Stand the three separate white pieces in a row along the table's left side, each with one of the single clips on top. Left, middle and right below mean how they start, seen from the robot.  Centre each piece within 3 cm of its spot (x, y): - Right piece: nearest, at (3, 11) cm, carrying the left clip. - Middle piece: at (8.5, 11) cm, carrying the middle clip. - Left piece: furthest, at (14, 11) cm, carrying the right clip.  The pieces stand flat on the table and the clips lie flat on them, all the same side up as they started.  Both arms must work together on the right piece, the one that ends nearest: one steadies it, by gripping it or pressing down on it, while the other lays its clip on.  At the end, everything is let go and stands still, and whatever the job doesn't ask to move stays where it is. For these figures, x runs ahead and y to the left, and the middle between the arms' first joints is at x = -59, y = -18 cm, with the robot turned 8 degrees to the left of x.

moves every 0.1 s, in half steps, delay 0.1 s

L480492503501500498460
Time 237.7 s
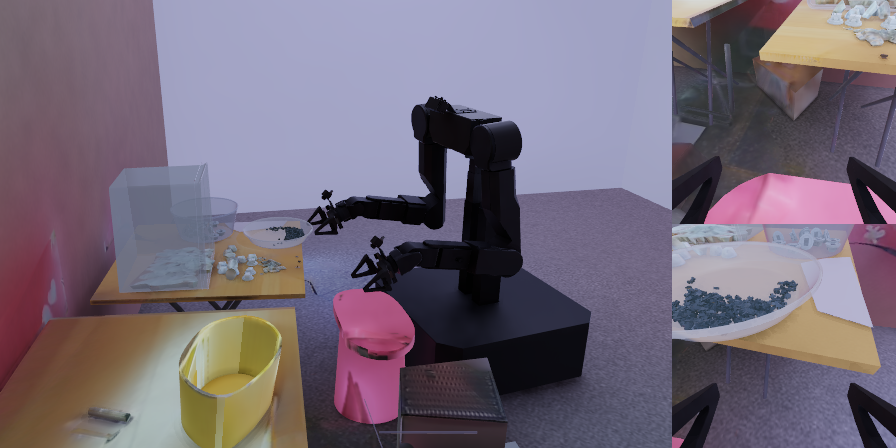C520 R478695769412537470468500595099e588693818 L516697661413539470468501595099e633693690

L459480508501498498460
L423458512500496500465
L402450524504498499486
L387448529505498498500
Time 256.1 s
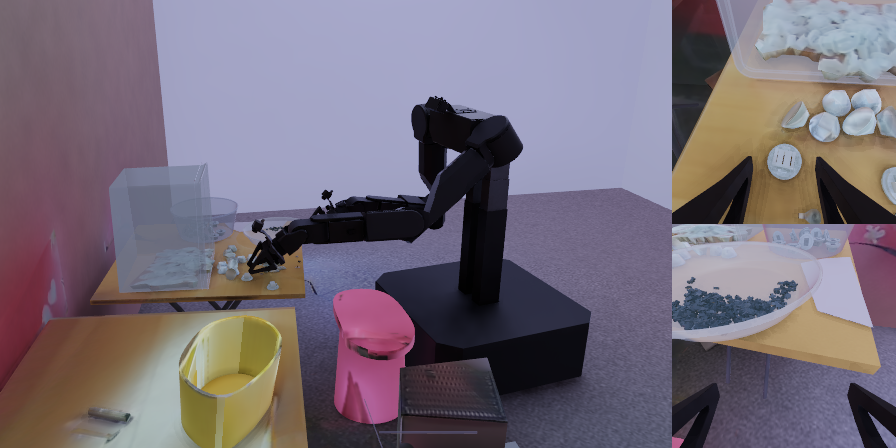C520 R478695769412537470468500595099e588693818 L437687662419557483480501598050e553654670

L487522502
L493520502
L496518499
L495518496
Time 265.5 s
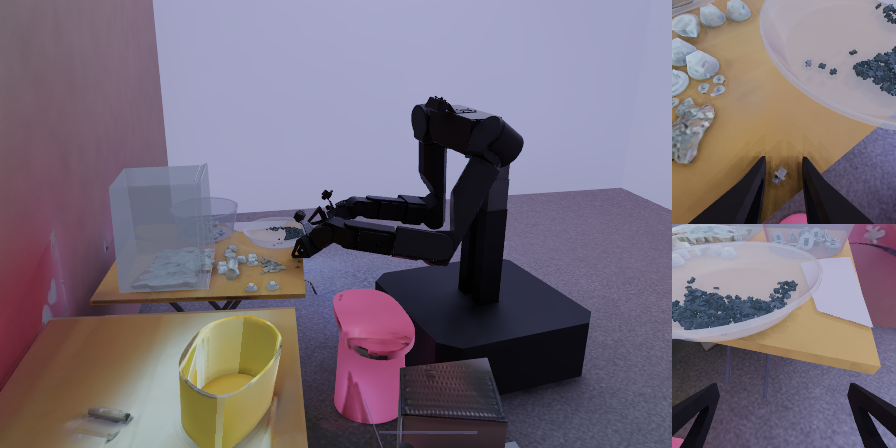C520 R478695769412537470468500595099e588693818 L468693704433563540551499586028e575670663

L499504497
L500508494497498497495
L502514488495498496495
L503516486496498494492
L503514486495498496492
L501512485495496496492
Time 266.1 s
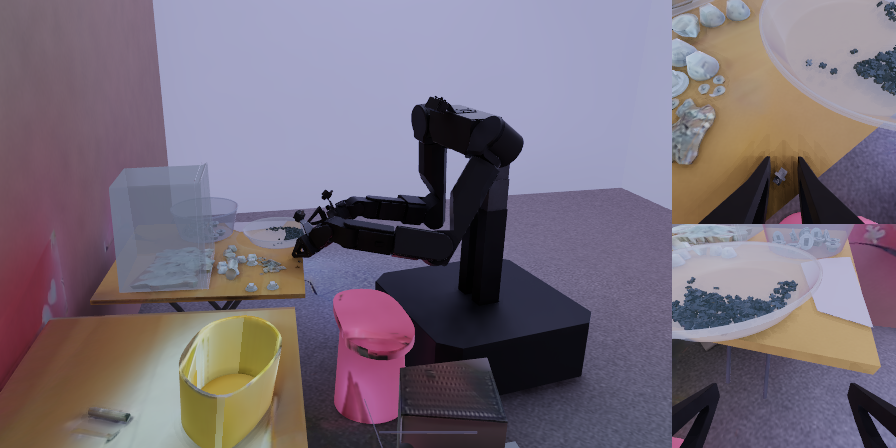C520 R478695769412537470468500595099e588693818 L468693704434564539551500586019e574670663

L503512486497496497493
L503512486497498497494
L503512486497498497495
L504512484497496497495
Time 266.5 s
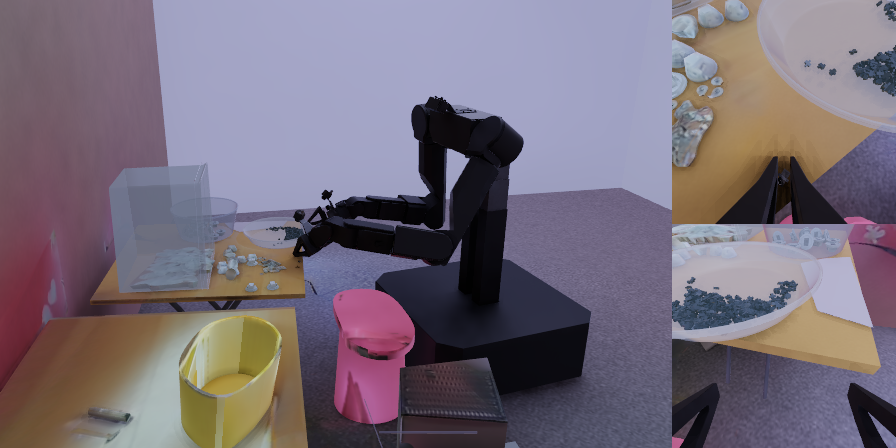C520 R478695769412537470468500595099e588693818 L468693705434564539551501586009e574670663

L502512484498496495495
L504512484497496497495
L504512484499496497495
L502488482499496497506
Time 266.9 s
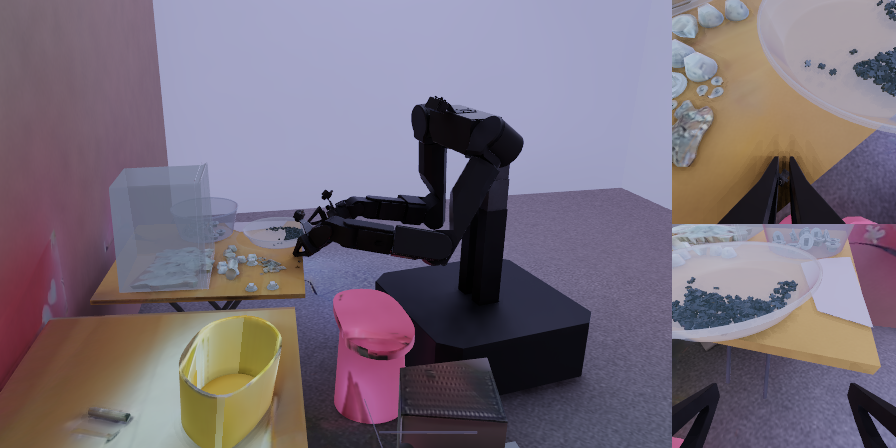C520 R478695769412537470468500595099e588693818 L468693705434564539551501586008e574670663

L502464477
L496444464
L487432453
L470432430499486508500
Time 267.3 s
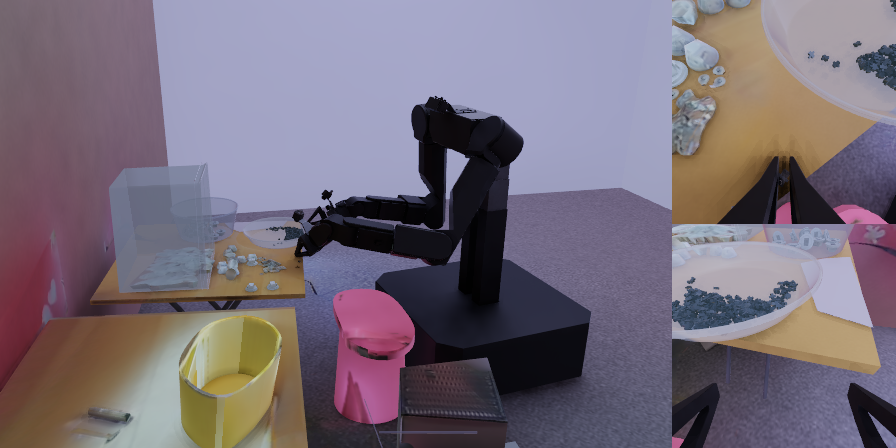C520 R478695769412537470468500595099e588693818 L469692702437568538550498587008e574669663

L460442417498476510500
L460466411500464506500
L461478403501456503500
L461480403501454503500
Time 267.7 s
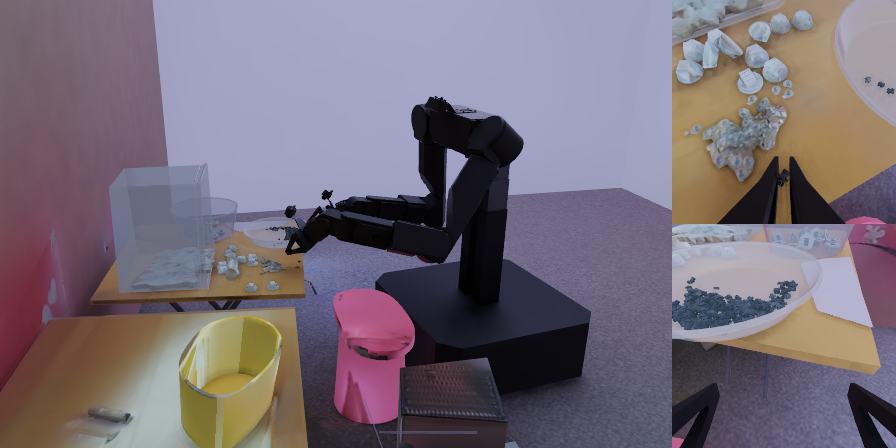C520 R478695769412537470468500595099e588693818 L463686687430567524532501595008e572666660

L458474406501454504500
L456472416502456505500
L456476416502456505500
L460480411503456503500
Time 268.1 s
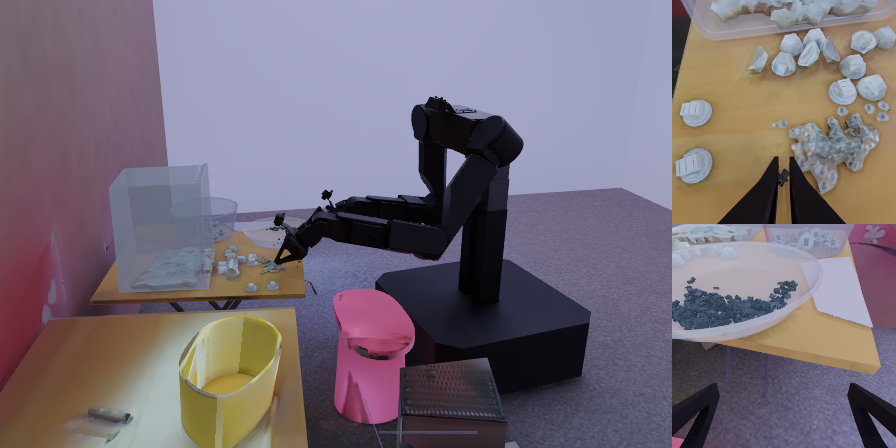C520 R478695769412537470468500595099e588693818 L456685668426567498499502600008e568664662

L461482409503456503500
L461482414503460503500
L464484423504466501500
L470492436502482501500
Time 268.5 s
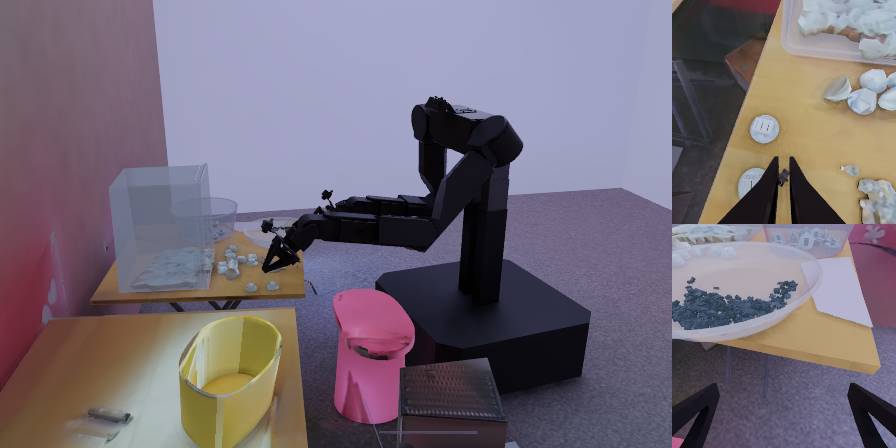C520 R478695769412537470468500595099e588693818 L449684651429566477470501595008e561659664

L474498448
L483510466
L485512482
L488504498
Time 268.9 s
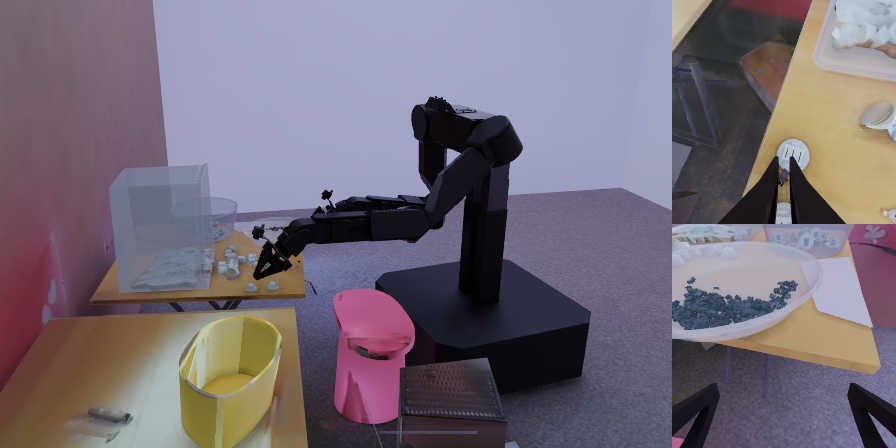C520 R478695769412537470468500595099e588693818 L444686643430566472465502594008e555652664

L490490505
L490478498504500506500
L491476497504500506500
L492476493
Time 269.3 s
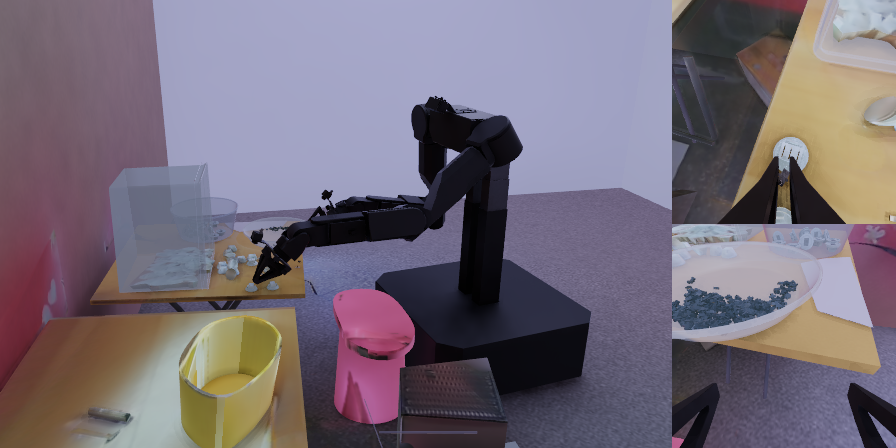C520 R478695769412537470468500595099e588693818 L444689644431567473465501594008e554651664

L494476494
L496482494
L497488497
L498494499
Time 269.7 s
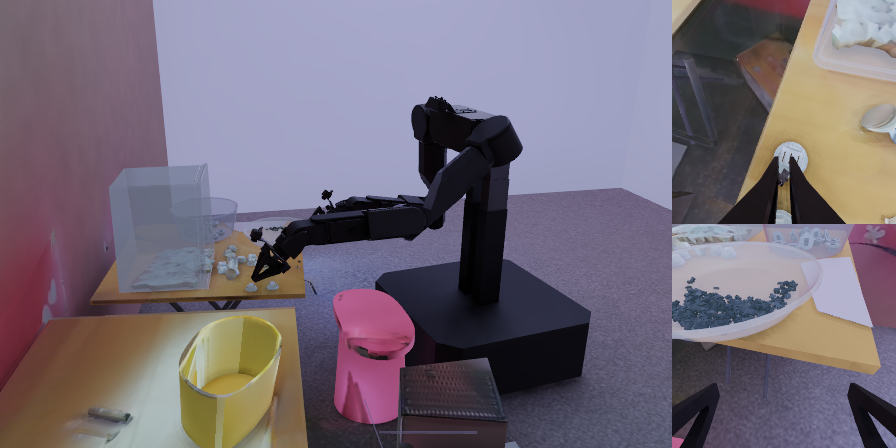C520 R478695769412537470468500595099e588693818 L443687643430567474465500594008e554650664

L498494499
L498496499
L498496499
hold
hold
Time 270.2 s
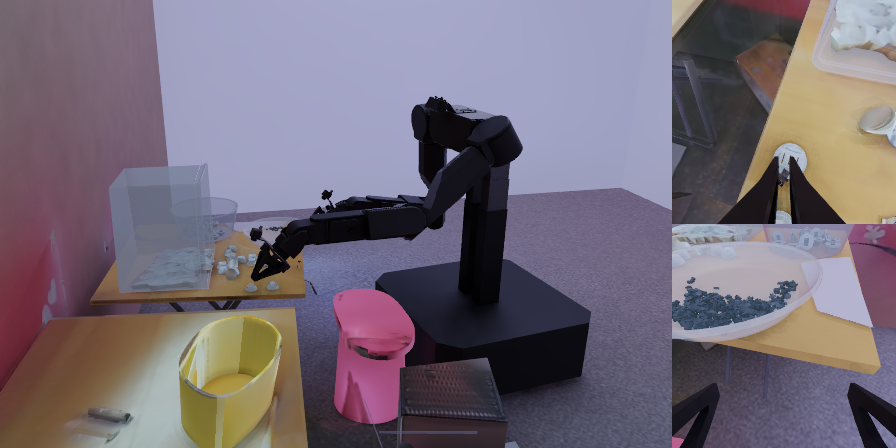C520 R478695769412537470468500595099e588693818 L443686643430566474465499594008e554650664

hold
L495502502
L490506503
L487510500
L489520507
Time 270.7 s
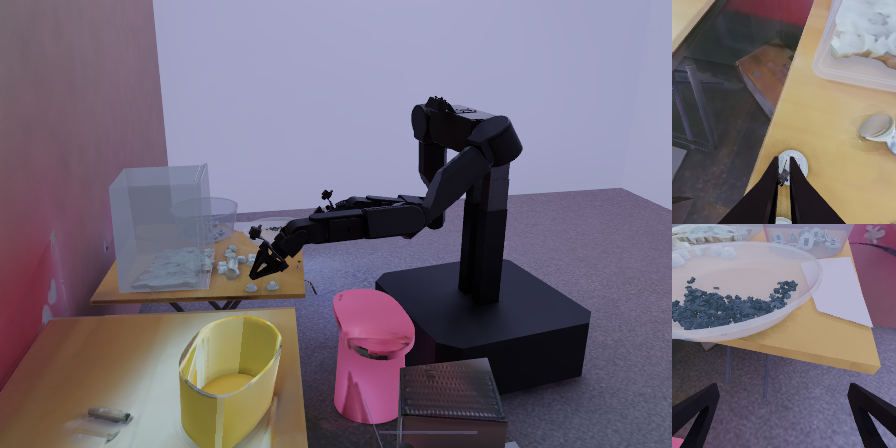C520 R478695769412537470468500595099e588693818 L441685642428565473465500594008e553649664

L492526510
L497522508
L499520504
L497516501
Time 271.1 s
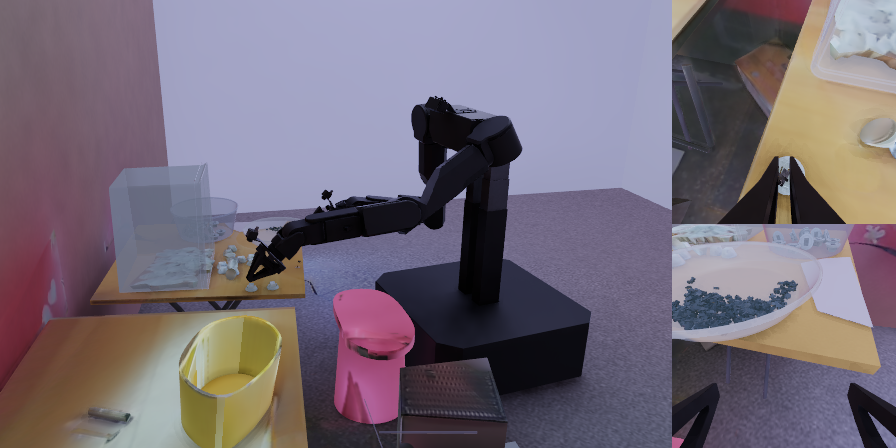C520 R478695769412537470468500595099e588693818 L440687643429565474465499594008e550646665

L499514504
L500510506
L500510506
L500510506
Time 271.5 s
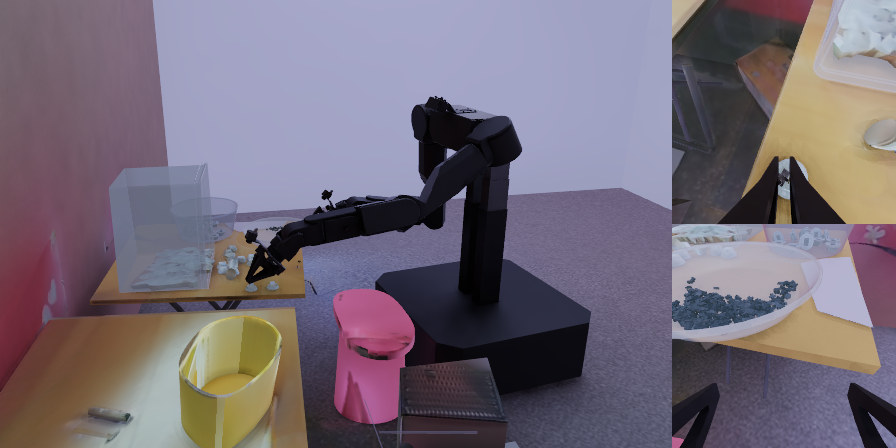C520 R478695769412537470468500595099e588693818 L439687642429565474465500594008e549644665

L500508506
L500506506
L501504503
L502504501
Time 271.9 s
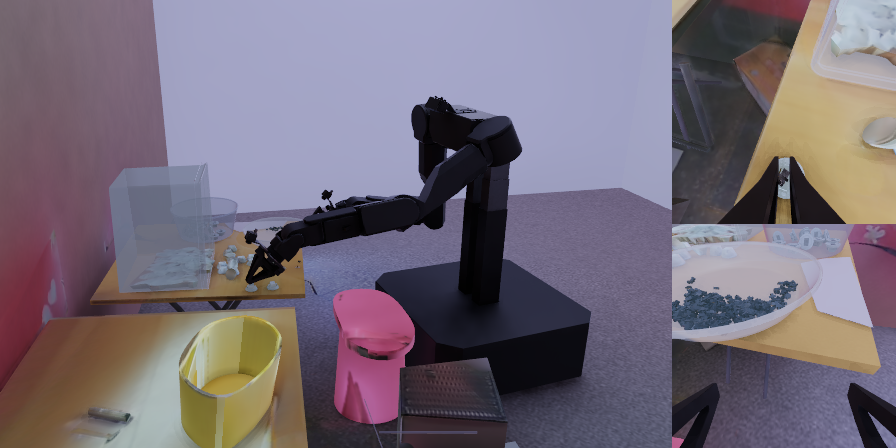C520 R478695769412537470468500595099e588693818 L439688643429566474465499594008e549644666

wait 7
L502506501
L503510503498500499500
L503512503
L502514505
L504514506
L505514504
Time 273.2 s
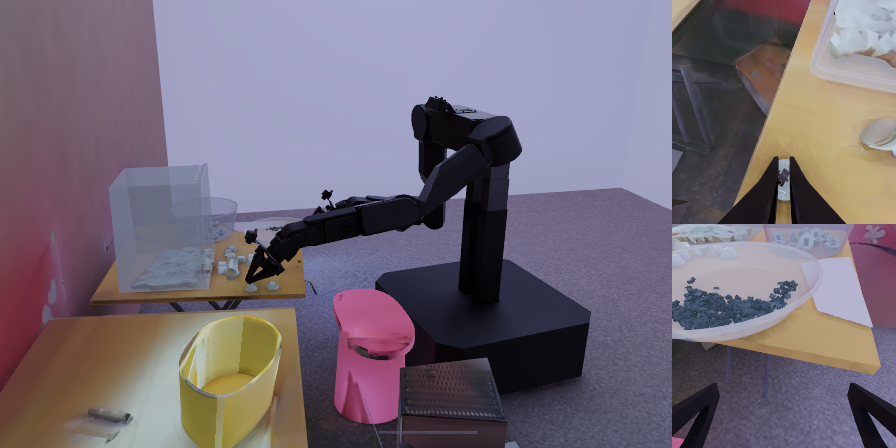C520 R478695769412537470468500595099e588693818 L439688643429565474465499594008e549644666

L506512502
L506512502
L504512501
L502506501
hold
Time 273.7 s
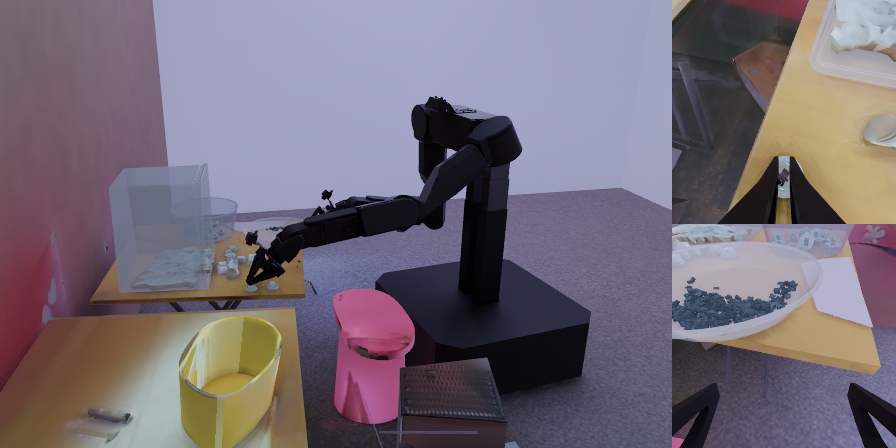C520 R478695769412537470468500595099e588693818 L439689643429565474465499594008e549645666

hold
L502502501500500500514
L502502501501500498510
L499502502500500500505
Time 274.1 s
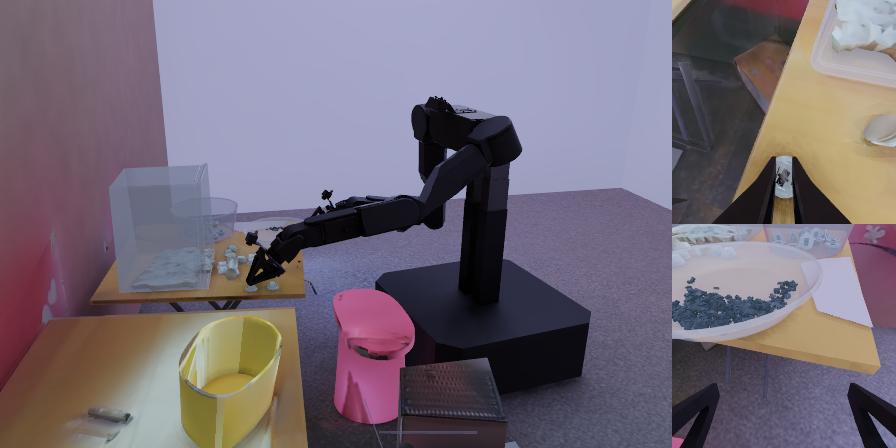C520 R478695769412537470468500595099e588693818 L439689643429566474465500594016e549645666

hold
hold
hold
L504482499
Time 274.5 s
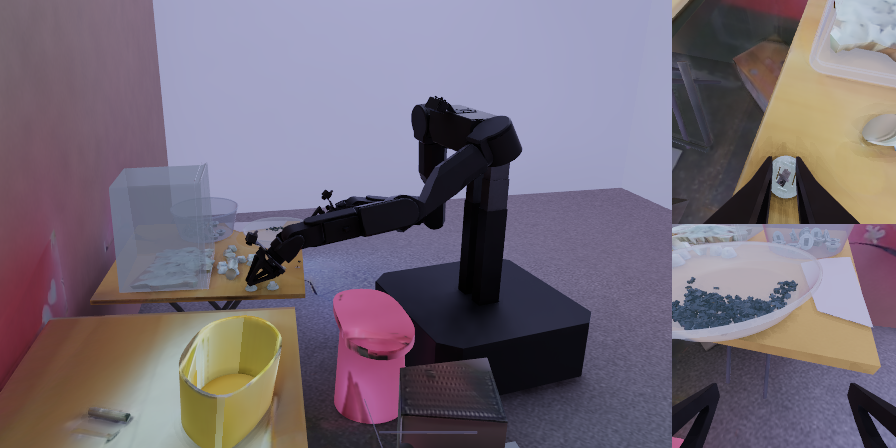C520 R478695769412537470468500595099e588693818 L439689644429566474465500594018e549645666

L508462501
L518454519497502503520
L526448529495502507520
L539458557497522509512
